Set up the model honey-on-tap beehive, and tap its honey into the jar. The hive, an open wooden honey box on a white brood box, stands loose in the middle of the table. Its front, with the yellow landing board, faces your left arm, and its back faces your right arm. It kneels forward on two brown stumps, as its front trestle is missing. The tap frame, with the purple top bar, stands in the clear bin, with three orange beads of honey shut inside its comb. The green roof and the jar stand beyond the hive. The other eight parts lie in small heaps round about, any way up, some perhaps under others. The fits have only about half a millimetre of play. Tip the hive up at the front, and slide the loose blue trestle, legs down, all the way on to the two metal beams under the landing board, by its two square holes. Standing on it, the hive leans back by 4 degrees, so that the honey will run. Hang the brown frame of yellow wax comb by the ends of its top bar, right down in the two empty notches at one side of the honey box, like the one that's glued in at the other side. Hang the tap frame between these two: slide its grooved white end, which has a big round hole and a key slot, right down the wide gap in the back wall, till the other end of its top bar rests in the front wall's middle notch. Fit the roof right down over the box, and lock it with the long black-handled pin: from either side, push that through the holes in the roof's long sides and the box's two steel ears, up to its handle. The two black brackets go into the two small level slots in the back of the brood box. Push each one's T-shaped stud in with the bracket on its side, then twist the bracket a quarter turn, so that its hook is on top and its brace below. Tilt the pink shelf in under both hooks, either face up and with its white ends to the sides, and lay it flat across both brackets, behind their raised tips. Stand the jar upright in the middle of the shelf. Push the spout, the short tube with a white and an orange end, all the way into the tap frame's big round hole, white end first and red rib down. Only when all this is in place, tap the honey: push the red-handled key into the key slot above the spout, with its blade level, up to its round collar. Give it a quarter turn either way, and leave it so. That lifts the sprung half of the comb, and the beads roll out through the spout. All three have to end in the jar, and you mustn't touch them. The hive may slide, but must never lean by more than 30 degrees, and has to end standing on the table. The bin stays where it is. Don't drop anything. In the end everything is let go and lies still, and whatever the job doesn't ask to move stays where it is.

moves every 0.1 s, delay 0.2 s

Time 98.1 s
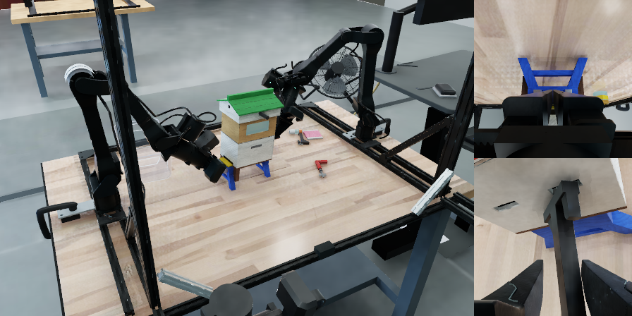C531 R529656538466560428455557569021 L487666510565564541447500585000

R500499500489498495500
R500500499495499498500
hold
hold
hold
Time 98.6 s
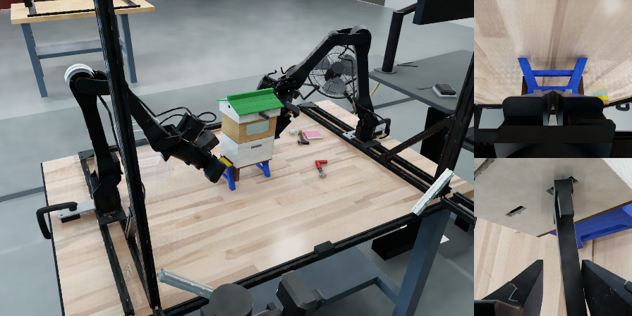C531 R529656538471550418458570558021 L487666510565564541447500585000

hold
R500499500500500500479
R500500500500500500479
R500500500500500500490
R500500500500500500491
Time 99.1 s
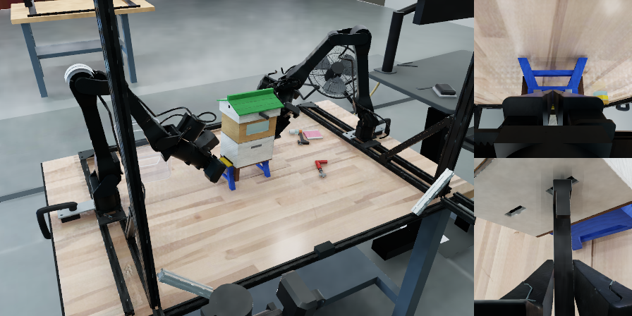C531 R529656538471550418458570558010 L487666510565564541447500585000

R500500500500500500491
hold
R499500501506501504491
R498501502512501508491
R499502501515501510491
R499502501516502510491
R499502502516502510491
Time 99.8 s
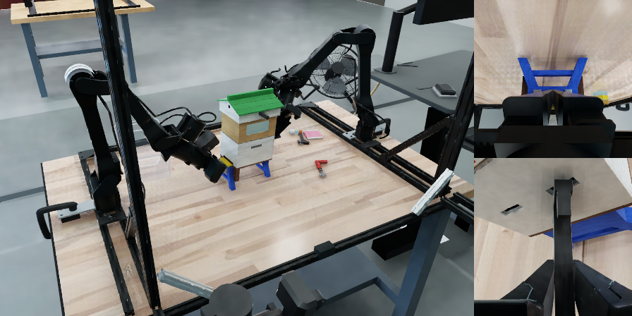C531 R529657538466558425453558566010 L487666510565564541447500585000

R498501502515502510491
R499501502515502509491
R499501502516502510491
R498501503516502510491
R499501502516502510491
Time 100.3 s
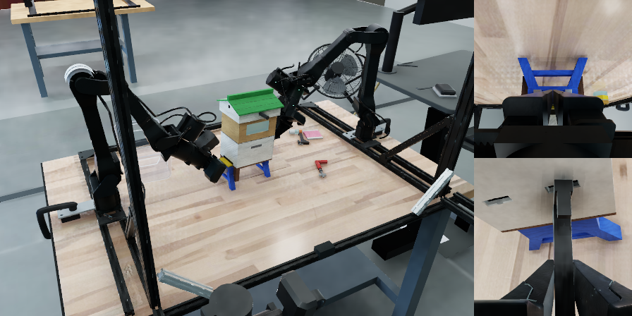C531 R528657539454569444448530580010 L487666510565564541447500585000

R499500502515502510491
R499500502515502510491
R500501502509501505491
R500500501504500502491
hold
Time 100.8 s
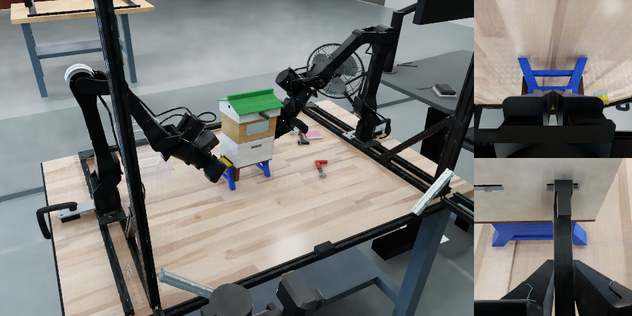C531 R527658540441572463447500585010 L487666510565564541447500585000

hold
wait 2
R500501500500500500514
R500501500500500500513
R501500500500500499511
hold
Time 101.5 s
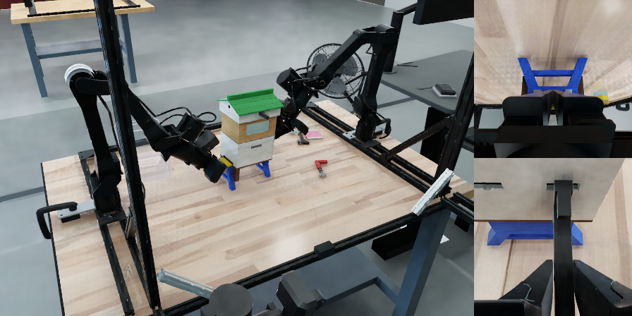C531 R527658540441572463447500585021 L487666510565564541447500585000

hold
hold
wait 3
R503493502
R506485504
R517484514502492501500
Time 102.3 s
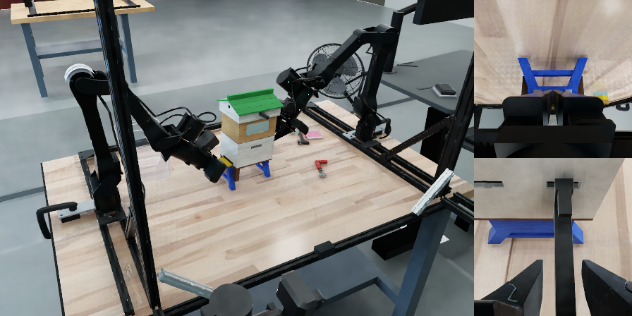C531 R528657541442573463447500585021 L487666510565564541447500585000

R528488524505484501500
R530501533508480497500
R526511536510479494500
R521517538509480492506
R519520537507480491506
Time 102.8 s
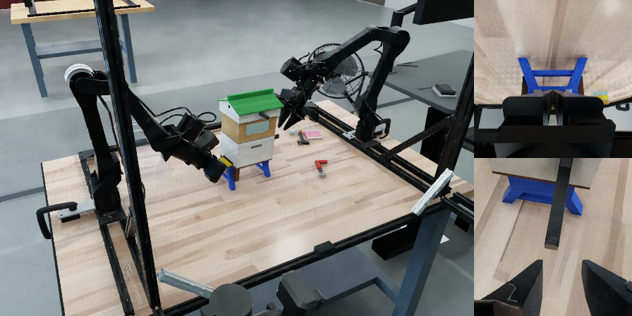C531 R539654553454578457428496569021 L487666510565564541447500585000

R519520536503480490506
R519519536501480491500
R520518535498480493505
R520517534495480495500
R521516531493480498505
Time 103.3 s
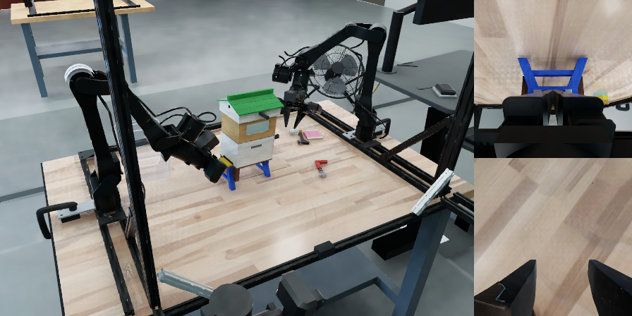C531 R549663571483584449408506539030 L487666510565564541447500585000

R521515529492480501500
R520512523494482503500
R518509520496484506500
R513506514499487507500
R510505509500490507500
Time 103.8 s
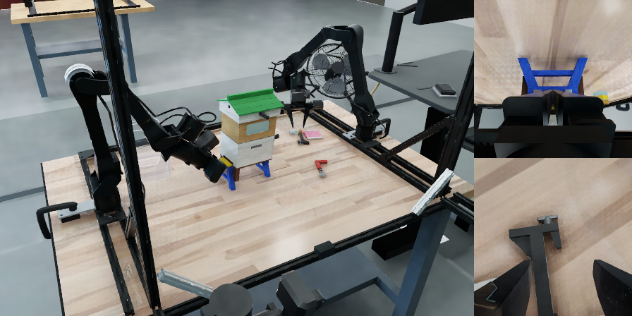C531 R559669584500577437401506508035 L487666510565564541447500585000

R505502505501494504500
R502501502
hold
hold
hold
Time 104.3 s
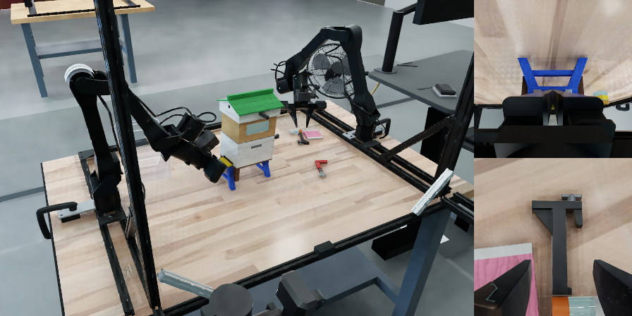C531 R561671587501577437400500499035 L487666510565564541447500585000

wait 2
R500505495500501500493
R500511491500501501493
R500516487499500500486
R500517486499500500490
R500514489500500500494
R500510492
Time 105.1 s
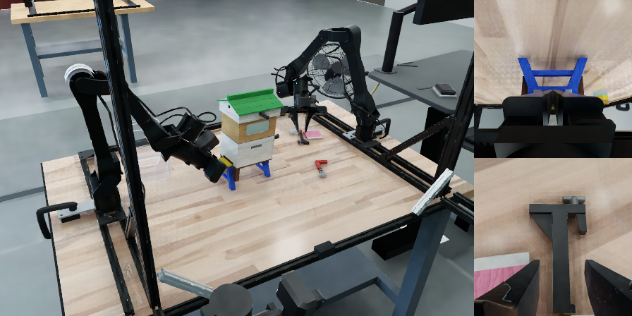C531 R561676582500577436400500499020 L487666510565564541447500585000

R500507494
R500507494
R501504496
R501501499
R501500499500500499481
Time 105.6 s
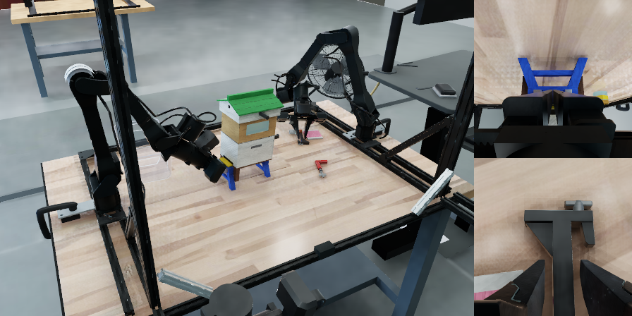C531 R561680580500577437400499499019 L487666510565564541447500585000

R500500500500500500481
R500500500500499500491
R500500500500499500490
R500500500500500500490
hold
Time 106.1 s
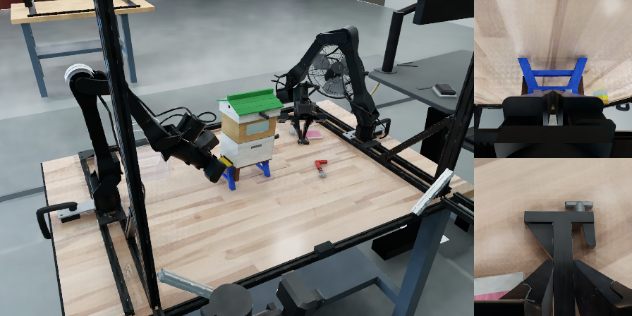C531 R561680580500577437400500500011 L487666510565564541447500585000

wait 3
R500491500
R500482499
R493481491503508498490
R487486482506515497490
R483489472509518496490
R481489469511518497490
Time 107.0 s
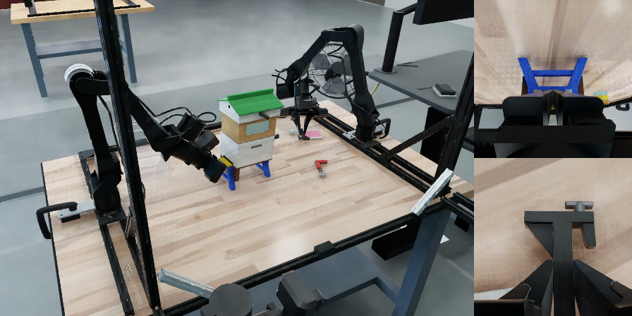C531 R559673576497580440400503509011 L487666510565564541447500585000

R481487464510517499490
R481485463509519501490
R483481460506519505490
R483479459503520507490
R485476456497521508490
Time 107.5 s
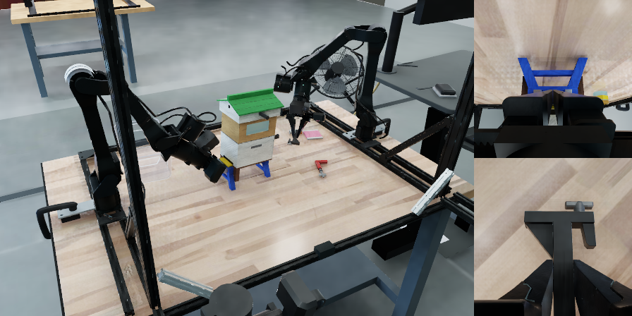C531 R550667559481589459408499539011 L487666510565564541447500585000

R487474454494521509490
R488474454488523509490
R488474454484524509490
R484484465484523507490
R480493474485521506490
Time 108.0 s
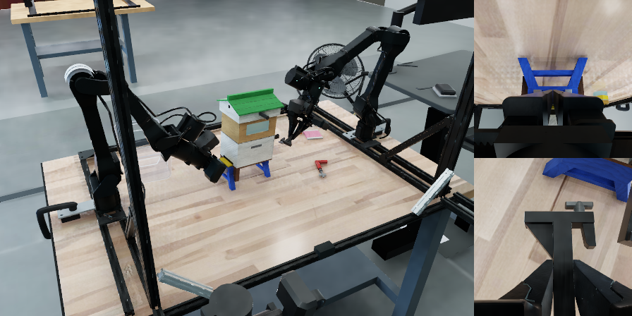C531 R543655536453580462431494572011 L487666510565564541447500585000

R482499487492513503490
R488500491497505501490
R493498497
R498499499
hold
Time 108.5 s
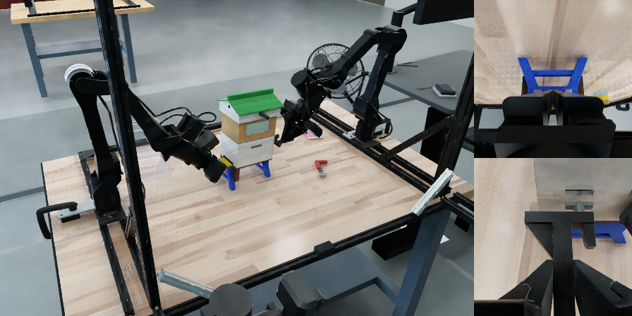C531 R536654529441572463446500584011 L487666510565564541447500585000

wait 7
R497499499
R496499497
R495499497
R495499497
R496500498
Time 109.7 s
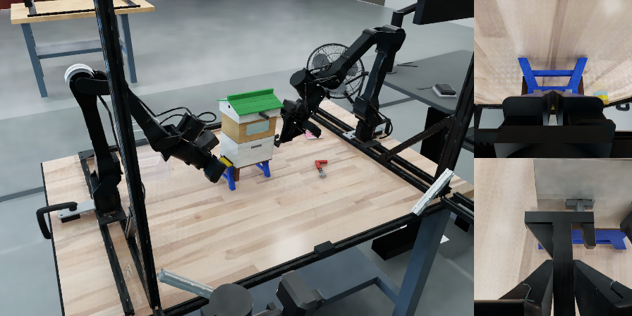C531 R535654528441572463446500584011 L487666510565564541447500585000

R496499497
R496498497
R496499498
R498499498
hold
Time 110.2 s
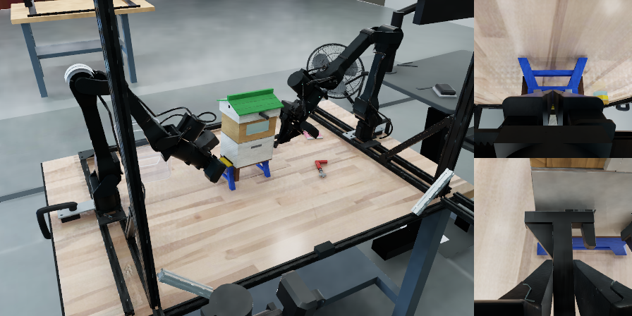C531 R533654527442573464447499585011 L487666510565564541447500585000

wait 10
R500501500506501504490
R500501500512501508490
R501503500516502510490
R500502501517502510490
R500502501517502510490
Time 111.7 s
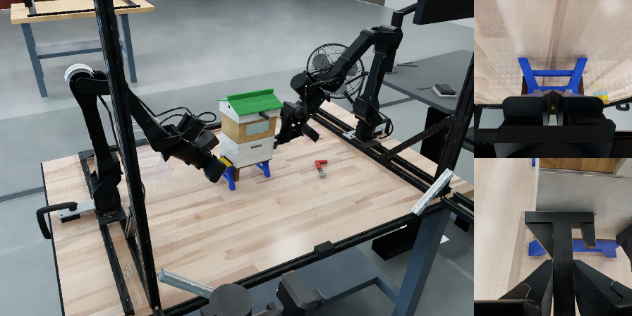C531 R532654527435572474448484584011 L487666510565564541447500585000

R500503501516502510490
R500502500516502510490
R500502501516502510490
R500502502517502510490
R500502502517502510490
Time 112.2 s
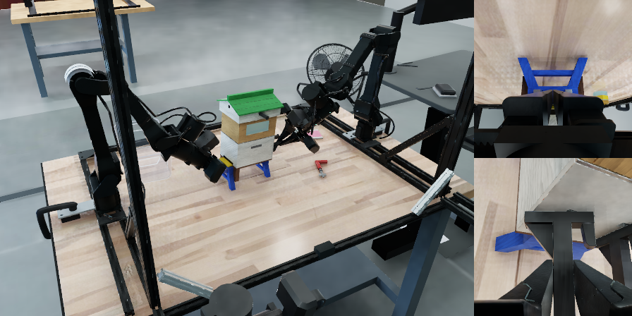C531 R532655528423563496456451576011 L487666510565564541447500585000

R500502501517502510490
R500502501516502511490
R500502502516502511490
R500502502516502510490
R500501501510501506490
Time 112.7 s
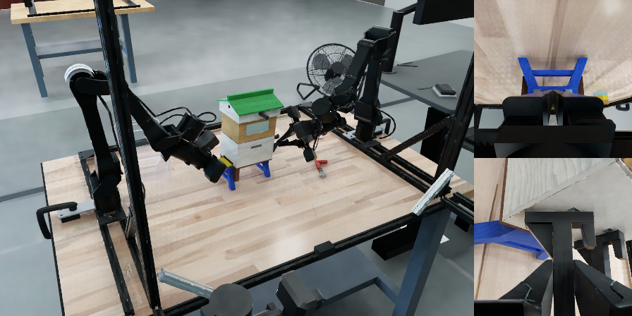C531 R532656529412546513470425558011 L487666510565564541447500585000

R500501500504500502490
hold
hold
hold
R500500500500500499514
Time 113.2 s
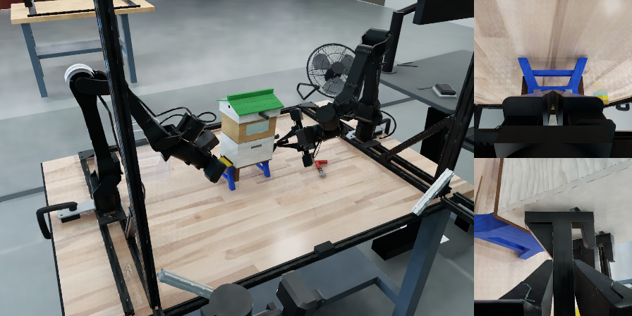C531 R531656529410540518474418551011 L487666510565564541447500585000

R500500500500500499511
R500500500500500500509
R501502501
R501501501
hold
hold
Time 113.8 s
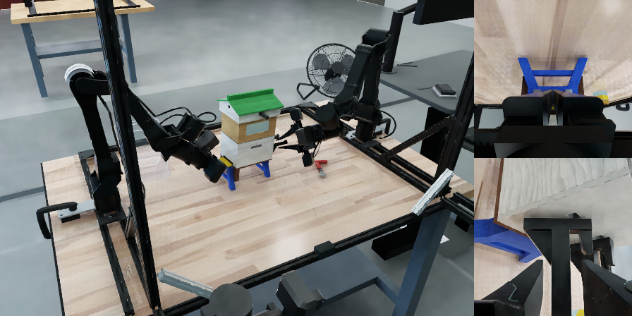C531 R531656528410540517474418551021 L487666510565564541447500585000

hold
hold
R500500500494499496500
R501501500488499492500
R501500500481498489500
R501500500477497487500
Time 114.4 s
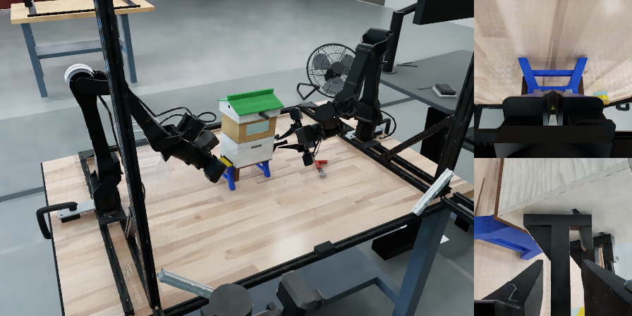C531 R532656529412546514469424557021 L487666510565564541447500585000

R501499501475497485500
R501500500475497485500
R501500500475497485500
R501499500475497485500
R501500501476497485500
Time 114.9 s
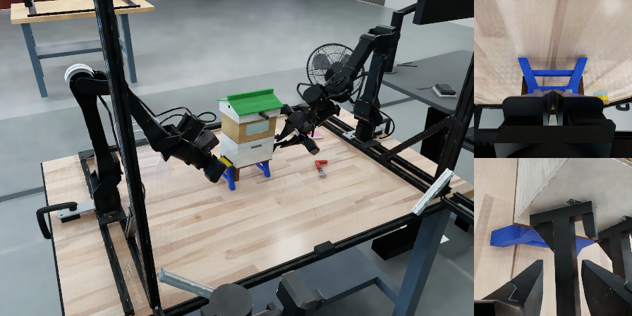C531 R532656529427567488453463580021 L487666510565564541447500585000

R502500500476496485500
R502500500475496485500
R502500500475497485500
R502501500476497485500
R502501500476497485500
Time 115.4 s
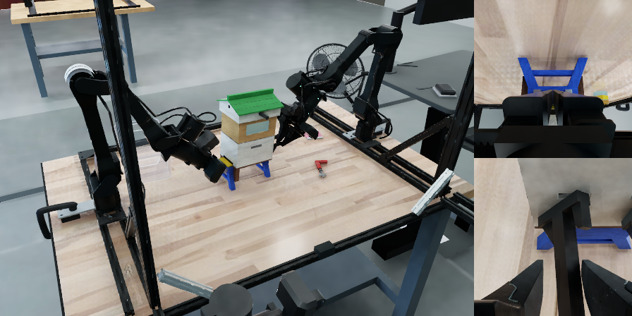C531 R533656529447571454447514583021 L487666510565564541447500585000

R501501501479497487500
R501500501482497488500
R501500500486498492500
R501500500489499493500
R501501500495499496500
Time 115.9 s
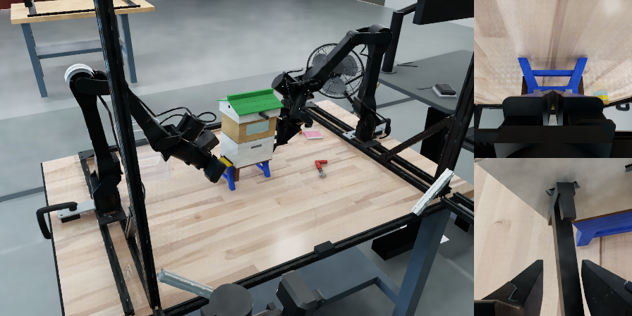C531 R534657529463560429451552570021 L487666510565564541447500585000

hold
hold
hold
hold
R500499500500500500479
